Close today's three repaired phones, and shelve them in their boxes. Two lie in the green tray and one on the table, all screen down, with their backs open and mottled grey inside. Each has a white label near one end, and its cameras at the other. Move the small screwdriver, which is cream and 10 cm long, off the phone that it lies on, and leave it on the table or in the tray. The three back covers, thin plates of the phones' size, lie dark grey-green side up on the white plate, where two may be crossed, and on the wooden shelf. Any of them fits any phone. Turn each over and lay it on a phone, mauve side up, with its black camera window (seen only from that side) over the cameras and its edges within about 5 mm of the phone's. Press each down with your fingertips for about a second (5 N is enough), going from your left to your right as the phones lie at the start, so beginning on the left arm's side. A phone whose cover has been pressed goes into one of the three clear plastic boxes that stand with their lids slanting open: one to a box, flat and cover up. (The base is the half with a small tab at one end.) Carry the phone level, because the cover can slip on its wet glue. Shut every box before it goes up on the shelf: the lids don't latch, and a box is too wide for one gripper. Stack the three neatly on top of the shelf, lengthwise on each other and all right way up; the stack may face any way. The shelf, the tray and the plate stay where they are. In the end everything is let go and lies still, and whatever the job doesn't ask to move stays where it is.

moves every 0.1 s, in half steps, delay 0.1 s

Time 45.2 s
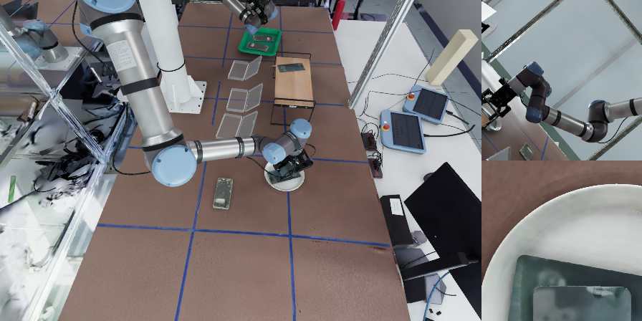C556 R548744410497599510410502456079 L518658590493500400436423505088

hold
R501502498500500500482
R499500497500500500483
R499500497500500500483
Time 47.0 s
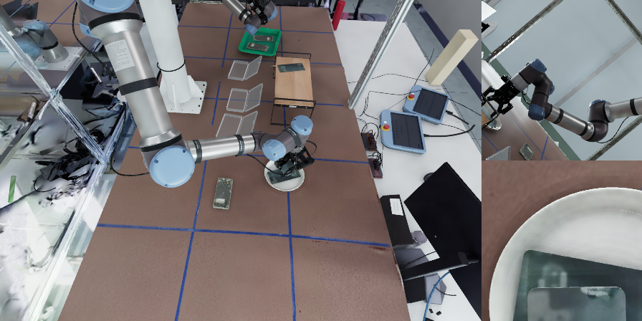C556 R548736411497599510410502456069 L517659589493500400436423505088

R471368621538458489490 L494502474
R463378655547448485490 L493504471
R456386681554440477490 L492504464
R453392695558436473490 L490506460
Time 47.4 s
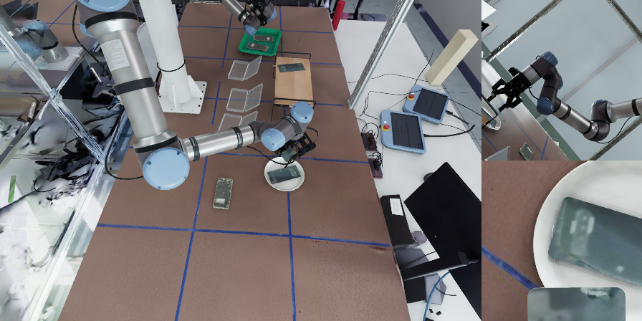C556 R545723423498597523418512444069 L517659587493500400436423505088

R448396704560434469490 L488506455
R446396707560434465490 L488508450
R445396709561436460490 L488508448
R445396709561438456490 L487508445
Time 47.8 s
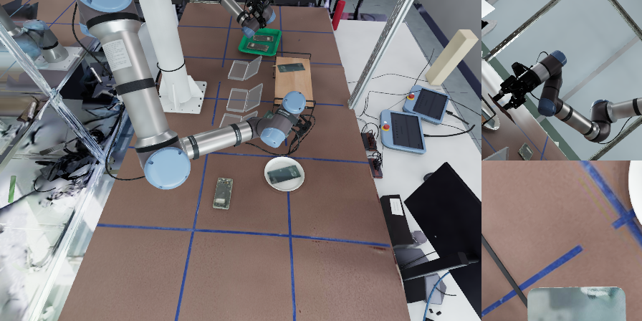C556 R540710447501589546438537430069 L515660582493500400436423505088

R444398707561440451490 L487508445
R444398707560444448490 L486508447
R444398707560448444490 L487508449
R447398706559452441490 L487508452
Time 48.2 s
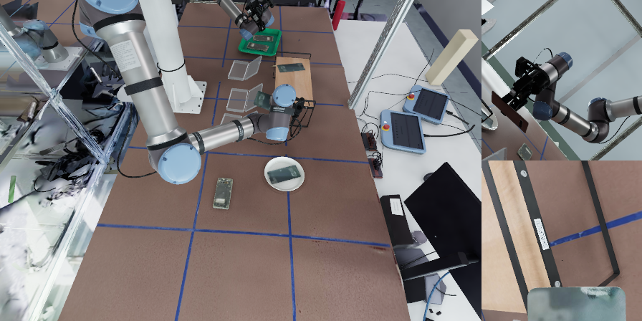C556 R534698472503574567467564431069 L514661575493500400436423505088

R447398706560456437490 L488506455
R449398707559458434490 L490506456
R449396707558464431490 L490504460
R449396707559468430490 L491504463
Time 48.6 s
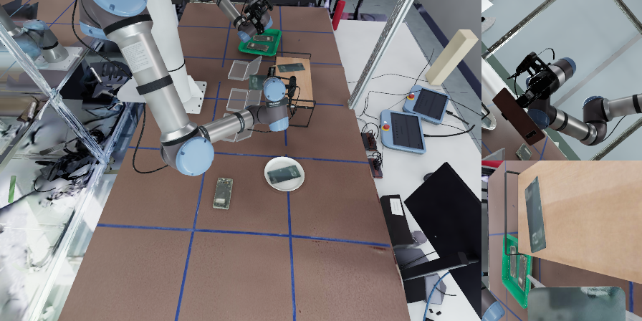C556 R527684501505552586503586448069 L512662569493500400436423505088

R449396707558472427490 L491504466501498498500
R449396707558476427490 L491504470
R451400699555482428490 L494504474
R454404689553486429490 L495502477
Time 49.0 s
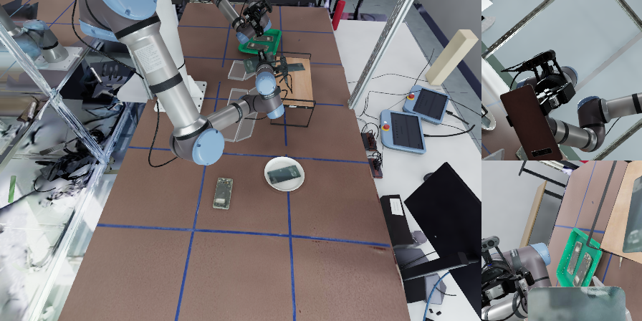C556 R522674523506531595531590469069 L511663566493500400436423504088

R458416664545492438490 L497502480
R465426643540496447490 L497500485
R473444608531498460490 L498500487
R481458581523500470490 L499500490
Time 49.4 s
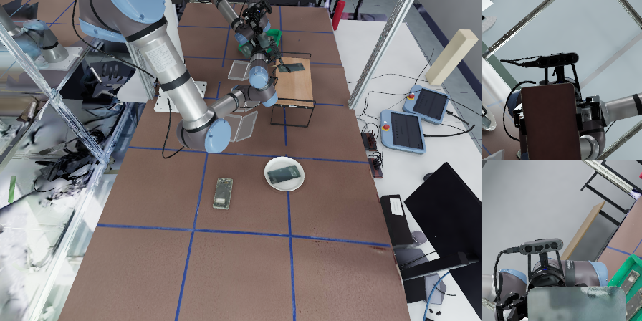C556 R516663543507509599555583488069 L510663564493501400436423504088

R488474551515500481490 L499500493
R493484530508500489490 L500498496
R497492514504500493490
R499496506
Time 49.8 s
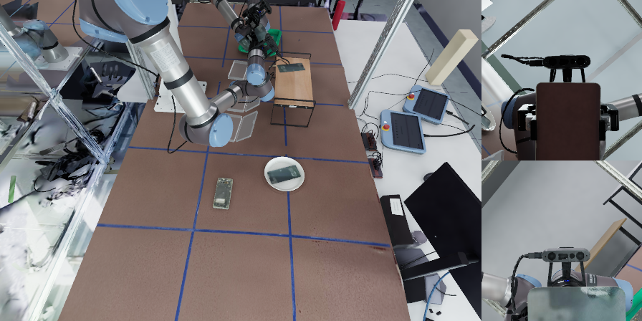C556 R515660551507501600563577495069 L510663563494500400436423504088

hold
hold
hold
L496502482
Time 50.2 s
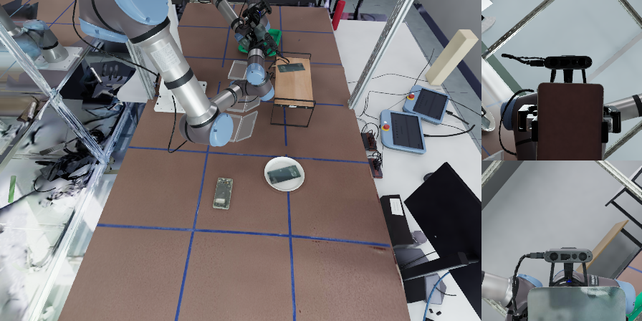C556 R514659551507500600564577495069 L510663563494500400436423504088

L495506463
L490508431499502502500
L485512406
L488512409
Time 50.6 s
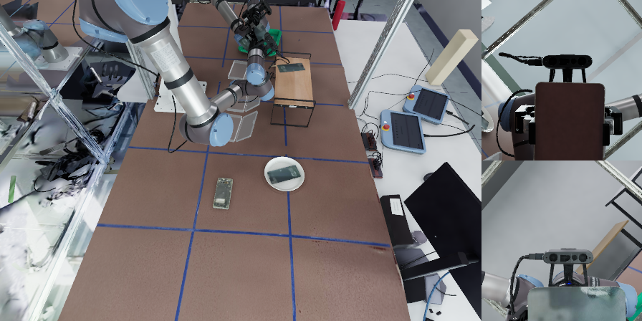C556 R514659551507500600564577495069 L509663559493500400436423504088

L489510421
L493506446
L496504466
L498504483500500500463
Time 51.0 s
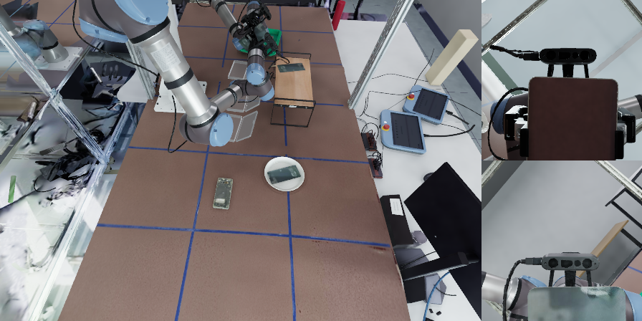C556 R514659551507500600564577495069 L508664549493500400436423505088

L500504491500500500464
L500504496500500500463
hold
L500502500500500500475
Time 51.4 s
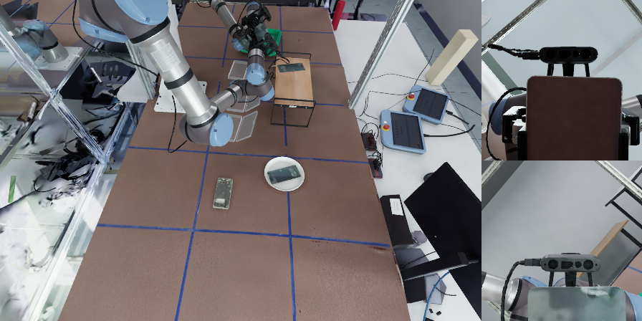C556 R514659551507500600564577495069 L508665547493500400436423505069

L497498501498500499483
L497498501500500500483
L497498501500500500483
hold
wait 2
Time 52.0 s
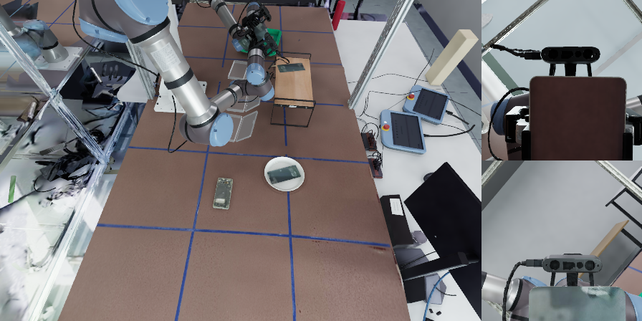C556 R514659551507500600564577495069 L508665547493500400436423504068

hold
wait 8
R500500500500500500520
R501500498500500500520
R501500498500500500520 L498498504
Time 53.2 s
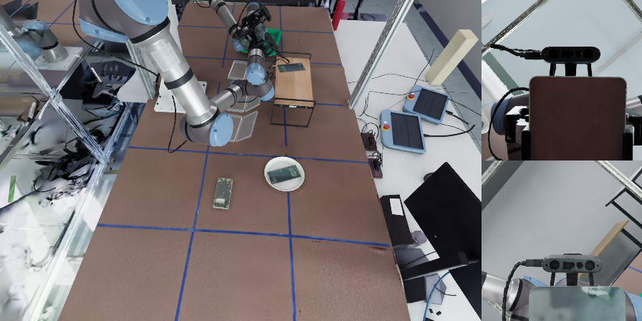C556 R514659551507500600564577495068 L508665547493500400436423504068

R501500498500500500520 L498498504
R499500497500500500518 L498498504
L498498504
R500500484 L501500523
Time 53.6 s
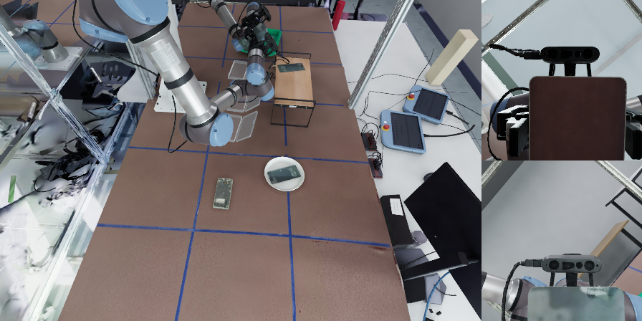C556 R514659551507500600564577495088 L508665547493500400436423505068

R498500470 L502500542
R494498431 L509510592510500503490
R492498398497500501500 L514520633521500507490
R494502365487500507500 L518536672541498513490
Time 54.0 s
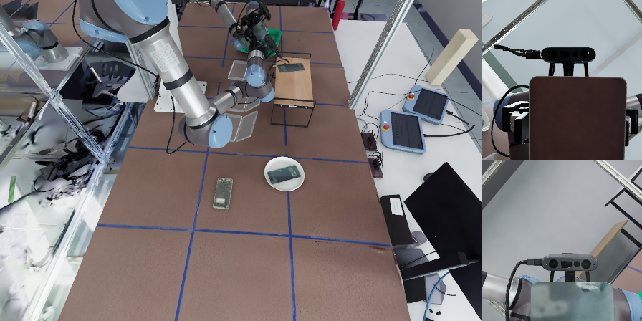C556 R514659547507501600564577495088 L508665552493501400437423504068

R498506341474500513500 L521550696557498517490
R504510334461502522500 L524560711568494521490
R511514330449504527500 L524564718575492525490
R512516331442506532500 L524568723577488526490
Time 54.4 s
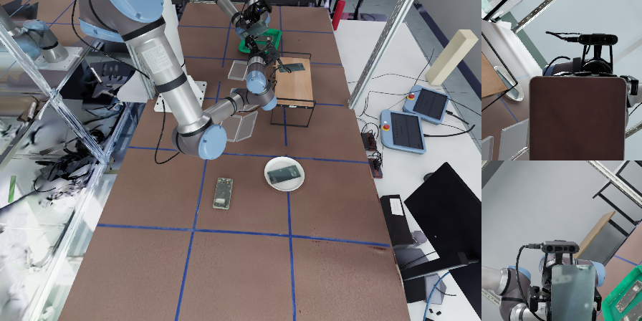C556 R515661527507513599559579486088 L511672577493525403442420484068

R514516332436508534500 L525568726580486525490
R515518330435510535500 L524568727580482525490
R515518330433512534500 L524568727579480523490
R515518330433514534500 L521566728579478523490
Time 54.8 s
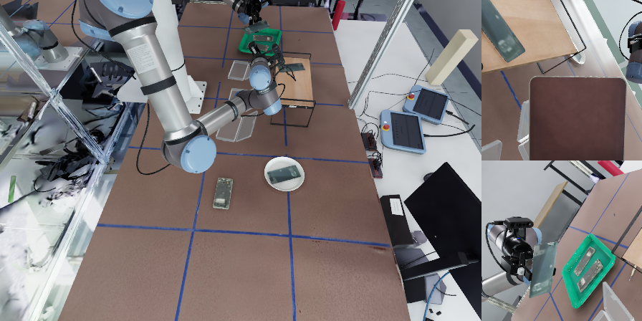C556 R516663510507536593549580465088 L514679601494551414451424458068

R515516330434516533500 L521566728578476520490
R513516330434518530500 L521566728579476518490
R513514330434520530500 L520566730577474517490
R513514330435522528500 L520566730578472515490
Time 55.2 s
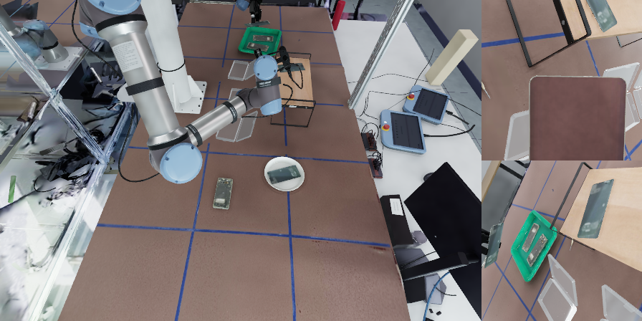C556 R519665489506562579536572441088 L517688628497576435462439430068

R513514330433522527500 L519566732577470513490
R512514329434524525500 L518566733578470511490
R512514329434526525500 L518564735579468506490
R510516328433526523500 L517572728575470504490
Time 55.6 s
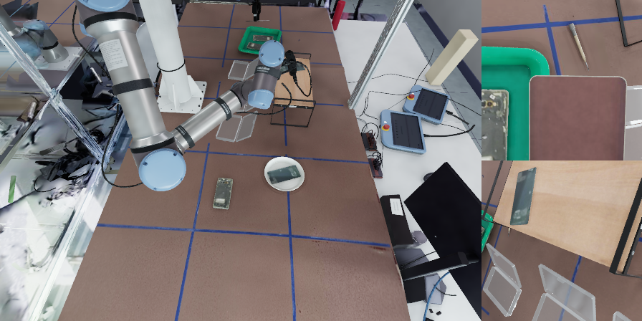C556 R522667469505581558522556420088 L520696655499593463474464410068

R509516325431528522500 L516578721572472503490
R510516323430528519500 L513600689556478501490
R509514325430528516500 L511618659543484501490
R508512338436526513500 L507626620527490501490
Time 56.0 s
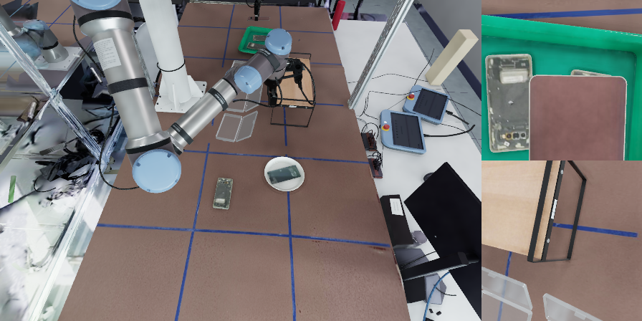C556 R524670449503595532507532406088 L522705680500600490486491401068

R508510352441524509500 L506624590515494501490
R504506384453520506500 L503602561509496500490
R505504412463514505500 L502580542
R503500445477510504500 L503552524
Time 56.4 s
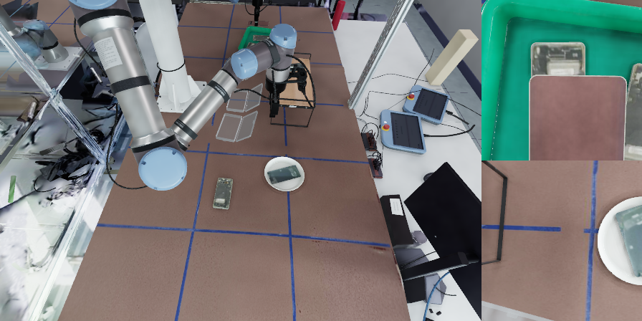C556 R525671431501600508496508400088 L523719692500600499489499401068

R502500467486506501500 L502532513
R501498485493502501500 L502518508
R502498492 L503510504
R501498498 L501506503
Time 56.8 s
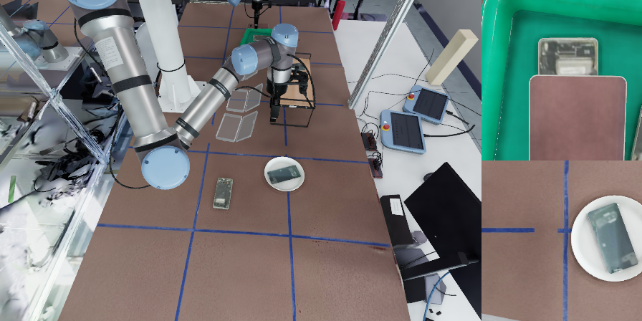C556 R525671425500600500493500400088 L523724694500600500490500401068

L502504501
hold
hold
hold
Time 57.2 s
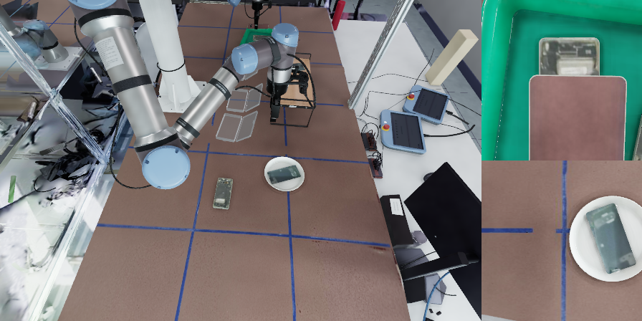C556 R525671425500600500493500400088 L523725694500600500490500401068

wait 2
L507508499
L513516500
L535542499
L554566497500498500490
L561590497
L564606496
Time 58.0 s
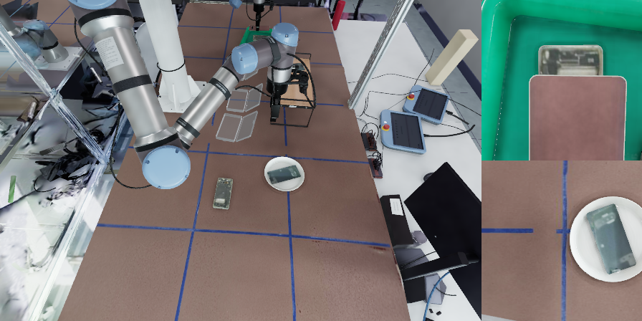C556 R525671425500600500493500400088 L527729694500600500490500401068

L549592497
L533576498
L517554498
L508538498
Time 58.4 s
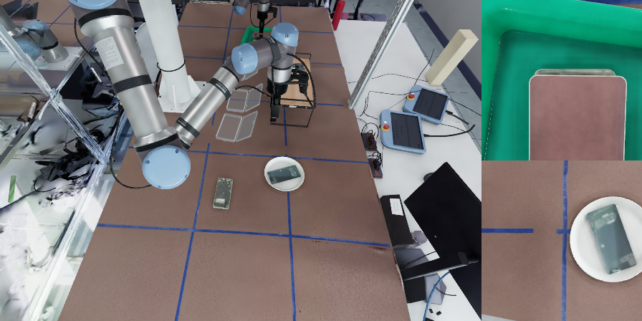C556 R525671425500600500493500400088 L533740694500600500490500400068

L503522499
L503514499
L500506500
hold
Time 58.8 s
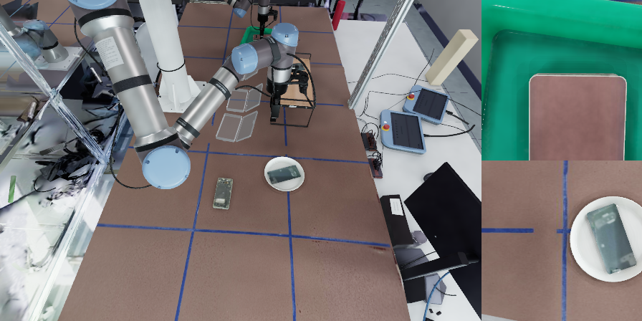C556 R525671425500600500493500400088 L534744694500600500491500400068

hold
hold
hold
L500500500500498500514
L500500500500498500512
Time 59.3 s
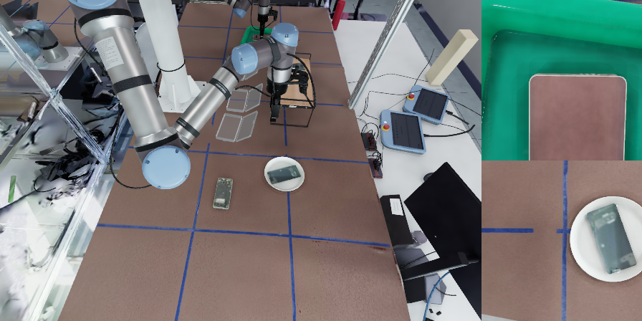C556 R525671425500600500493500400088 L534744694500600500491500400068

L500500500500498500512
L500498500500500500512
L500498500500500500509
hold
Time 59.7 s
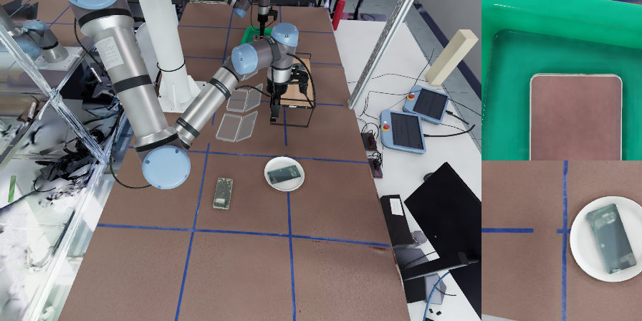C556 R525671425500600500493500400088 L534744694500600500491500400081

L500490500
L500484500
L504480500500500500489
L506480501499500502489
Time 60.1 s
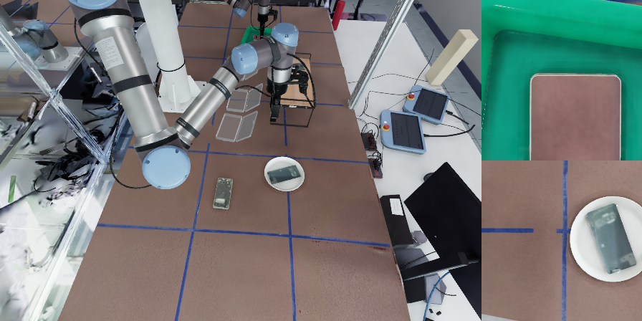C556 R525671425500600500493500400088 L534743694500600500491500400081

L512484500499500502474
L514488499498500499474
L517494498498500499471
L518498496498500499473
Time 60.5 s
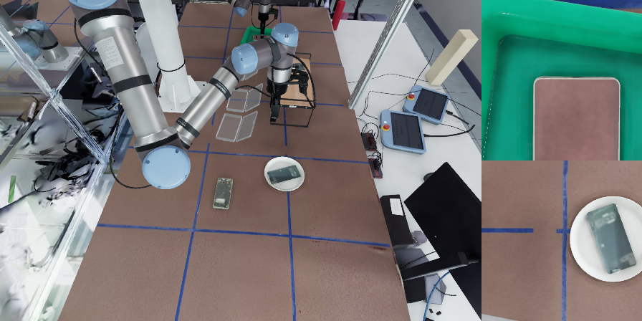C556 R525671425500600500493500400088 L535741694500600500491500400064

L514504499500500500484
L510508499500500500488
L507510499
L504512500
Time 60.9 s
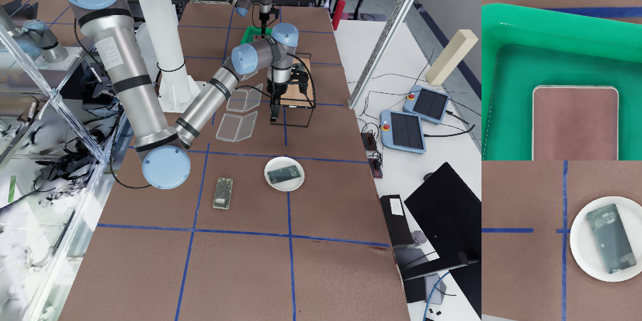C556 R525671425500600500493500400088 L536741694500600500491500400043

L503510499
L503508499
L501504498
hold
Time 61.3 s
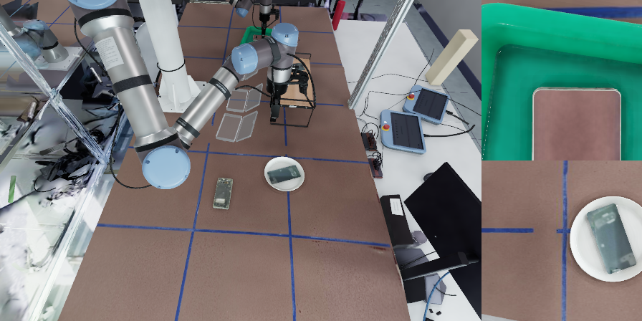C556 R525671425500600500493500400088 L537743694500600500491500400043

hold
L501502498
hold
hold
hold
hold
hold
L500502500
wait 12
L499498502
L497492501
L495490502500500500516
L492488502500500500516
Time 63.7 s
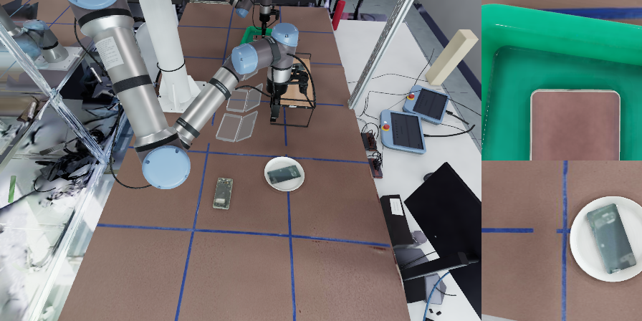C556 R525671425500600500493500400088 L537743694500600500491500400043

L489486503500500500530
L486486504500500500530
L486486504500500500531
L487486502500500500526
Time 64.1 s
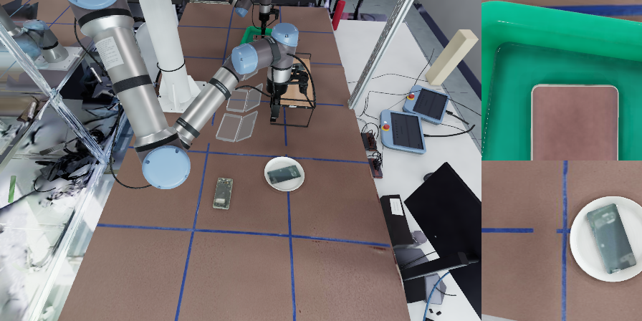C556 R525671425500600500493500400088 L536742694500600500491500400064

L490490501500500500515
L495492502500500500511
L496494503
L497496501
